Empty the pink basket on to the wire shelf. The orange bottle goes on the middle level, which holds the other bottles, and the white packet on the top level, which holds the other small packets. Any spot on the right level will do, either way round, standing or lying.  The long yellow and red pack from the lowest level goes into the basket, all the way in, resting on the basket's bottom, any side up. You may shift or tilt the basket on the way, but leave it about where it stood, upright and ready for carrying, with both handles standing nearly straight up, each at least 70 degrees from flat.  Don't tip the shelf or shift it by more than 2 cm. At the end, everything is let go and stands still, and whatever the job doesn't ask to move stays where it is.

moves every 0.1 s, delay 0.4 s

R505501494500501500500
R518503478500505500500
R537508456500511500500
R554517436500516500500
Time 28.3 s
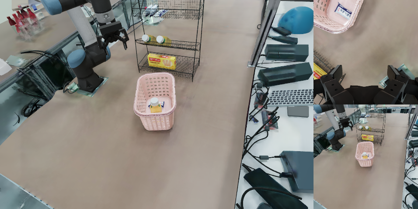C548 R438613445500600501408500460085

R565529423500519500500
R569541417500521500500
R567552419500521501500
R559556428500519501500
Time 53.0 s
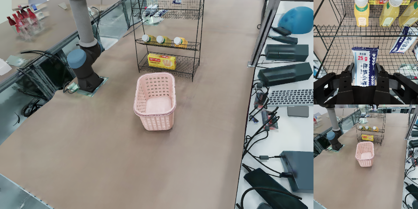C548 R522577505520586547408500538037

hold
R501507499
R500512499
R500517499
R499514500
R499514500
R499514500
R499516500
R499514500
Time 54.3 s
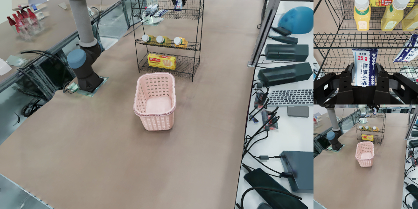C548 R522587505520586547408500538037

R499510500
R498507500
R498505500500500500519
R498503500500500500519
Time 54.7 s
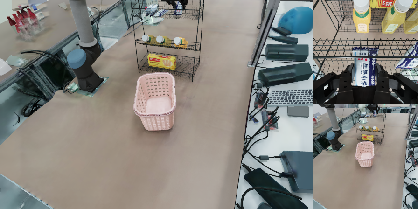C548 R522592505520586547408500538037

R499501500500500500519
R499501500500500500512
hold
hold
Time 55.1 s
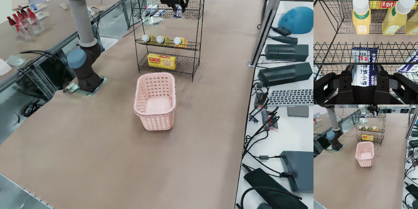C548 R522594505520586547408500538037

hold
hold
hold
hold
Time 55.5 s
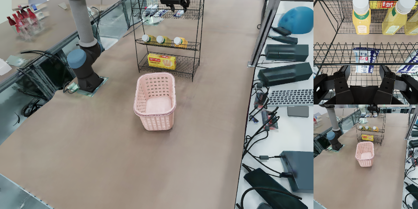C548 R522594505520586547408500538056

hold
R497489494
R495478488
R493467481501500500529
R492463479501500499529
R490464474504498498527
R488467471507496497514
R488470468511495496500
R487471467512495495500
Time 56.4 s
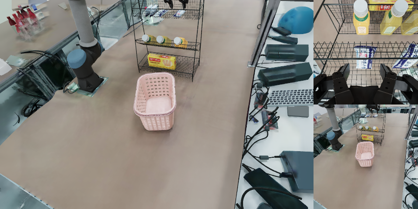C548 R520587501519586548408499538065

R492481479508497496500
R497490491503498498500
R501497500
hold
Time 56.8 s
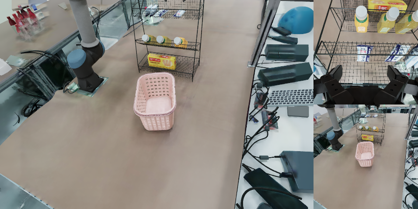C548 R515576490520580557406499534085

hold
hold
R501504499
R503516495499496501500
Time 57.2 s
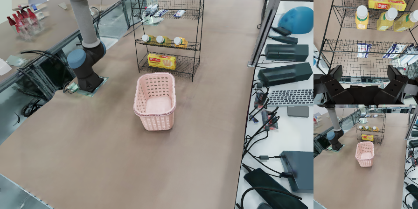C548 R514572486521576561405500532085

R506533489499492501500
R508550483500488501500
R507563480501485501500
R505574478501482501500
R502582477502480501500
R498585477504479500500
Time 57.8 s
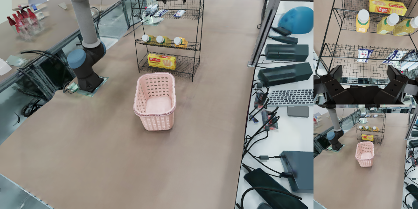C548 R515579484517577562403500526085

R493585479506479500500
R489582482507480500500
R486577485508481500500
R484568487509483499500
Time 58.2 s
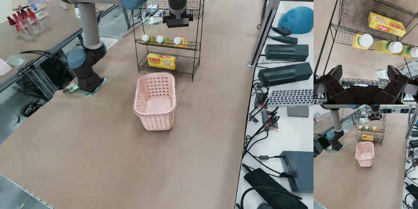C548 R517601478504576565400500507085

R484556490508486499500
R486543493506490499500
R490527496504494500500
R494514498502497500500
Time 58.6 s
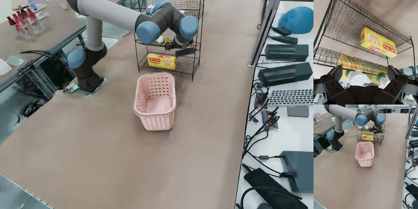C548 R514633471486569571402502479085

R497505499
R498503499
R498502499
R498502499
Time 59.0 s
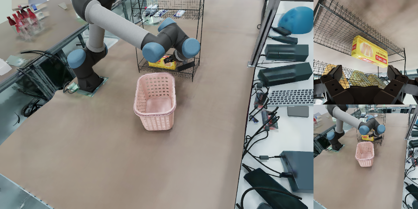C548 R510646469479565573406506467085

R499502500
hold
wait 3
R501507507
R505524526500501500500
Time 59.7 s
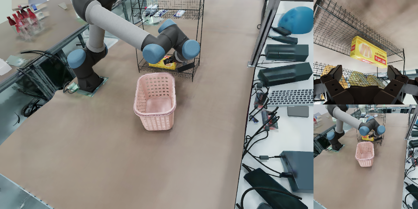C548 R509647468478564573406505467085

R508544549500503500500
R507554566500504500500
R502550566501504500500
R499534550
R499515526
R501503509
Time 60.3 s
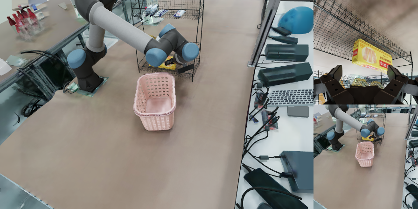C548 R511658479479565573405505469085

R501499503
R502499502
R502498502
R502498502
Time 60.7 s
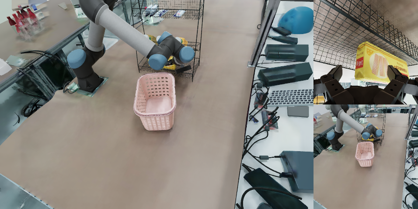C548 R511669494481564574404505471085

R501498502
hold
hold
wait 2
R497502504500498500500
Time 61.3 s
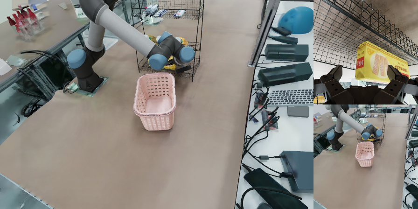C548 R511669494481564574404505471085

R493505508500495500500
R490507512500492500500
R491507509500493500500
R491507509500493500500
R491508508500493499500
R488510511500492500500
R490509508500493500500
R492507506499495501500
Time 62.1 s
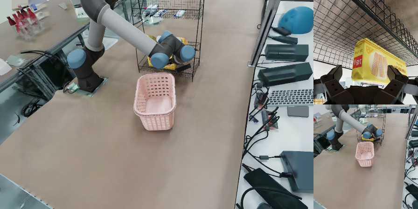C548 R509670498476564573407506464085

R494506503499496500500
R493503496499496500483
R492501489500494500483
R493500488500495501486
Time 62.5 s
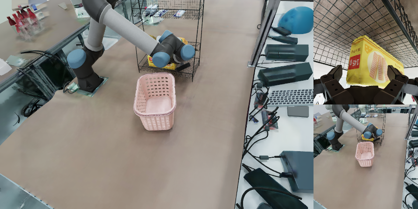C548 R506672502471564571410507457085

R494499487500495501485
R493499485499495500485
R494500486499496500486
R494500485499496500460
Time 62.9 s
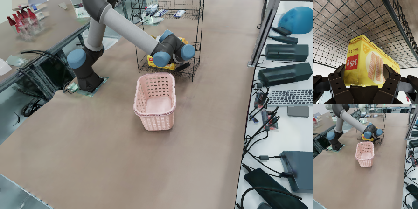C548 R504673501468564570412507453068

R494498484500495500460
R495498485500495500460
R497500491500497500465
R499502495499499501470
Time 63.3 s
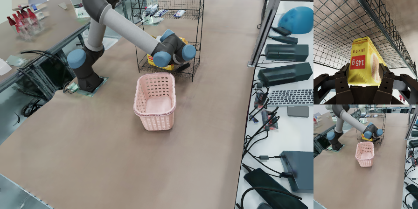C548 R502672497464564568415507448051

R499500495501498498470
R500498494503497496470
R500495493508495491490
R500492491511493488490
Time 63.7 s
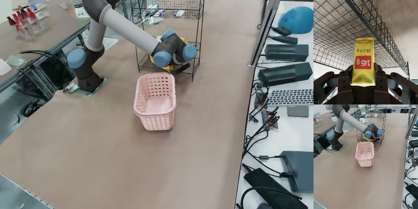C548 R500671495461564566418508444030

R500490490513492485490
R500489491513492485490
R501489491513492485490
R501488491513492485490
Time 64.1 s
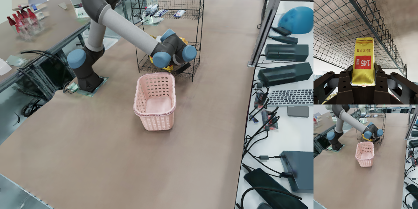C548 R500670493462563568421517441030

R503477477509490489490
R505466465505488494490
R502456457501489498490
R496455458499491500490
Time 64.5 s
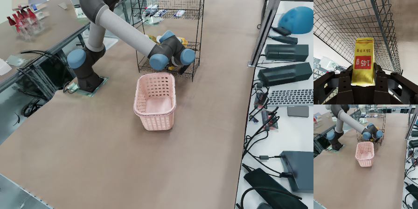C548 R500666491466558574433541438030

R486454461496496500490
R480453462494498500490
R476453464494500500490
R476452464494500501490
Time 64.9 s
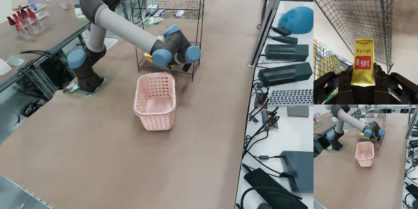C548 R501654480461556573445550433029

R480454461494503501490
R483455458493505502490
R489458453492509502490
R492459451492511502490
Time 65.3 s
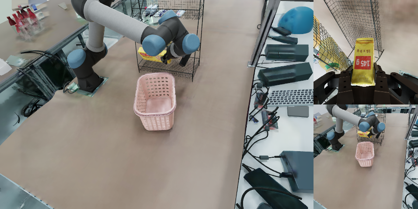C548 R496639469459559569447546429029

R494460449492513502490
R493460450492512502490
R494474467494508502490
R496488484497503501490
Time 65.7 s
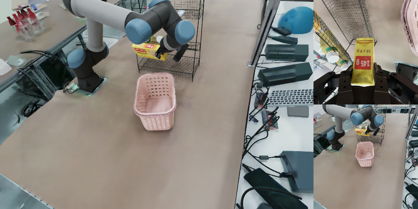C548 R489621453463564567440538430029

R498499497
R498499497
R498500497
R498500497
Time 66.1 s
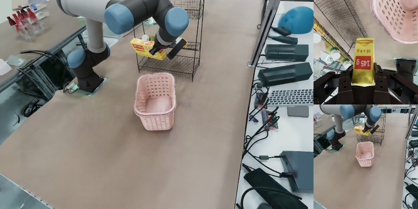C548 R488609439470569566430532435029

R499500498
hold
hold
hold
R500501496499502500490
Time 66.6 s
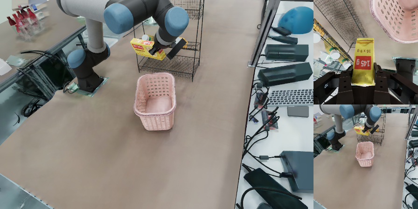C548 R487609439470569566431531435029

R500503485495506501490
R500505470490513503490
R500506456485519505490
R498506445482525506490
R496504438480529506490
R493502434480532505490
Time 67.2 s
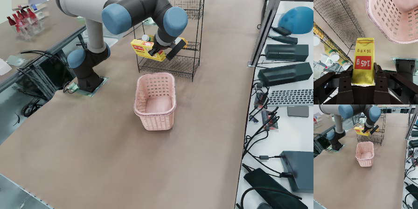C548 R487609437471570565429530436029

R491500434480533504490
R489499437482531504490
R489497445485528503490
R490496457489522502490
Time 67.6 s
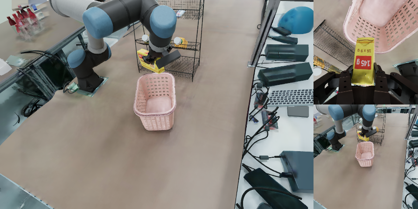C548 R487611415485583553409510459029

R493497474493515501490
R496499489497506500490
R498500499
hold
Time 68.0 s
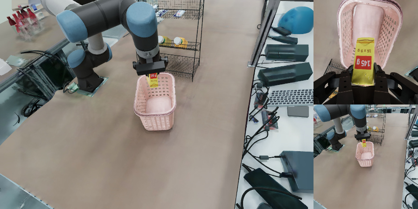C548 R484611394497592539400501491029

hold
hold
hold
hold
